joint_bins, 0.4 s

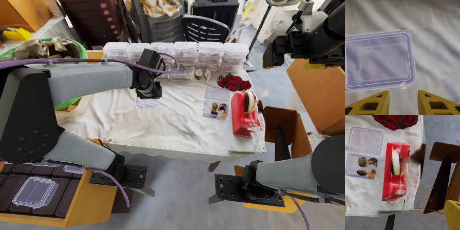R joints -14 78 97 -84 -5 -12, 275 -279 304, 43 -1 -90, 0 -100 1, 93. L joints -21 82 51 -30 -16 -24, 329 150 109, 53 9 -84, 13 -99 -2, 23. Camera -87 -14 550, 57 11 -82, 11 -99 -6

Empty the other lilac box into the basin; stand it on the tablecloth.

128 128 128 128 128 128 255 90 138 133 135 109 109 67
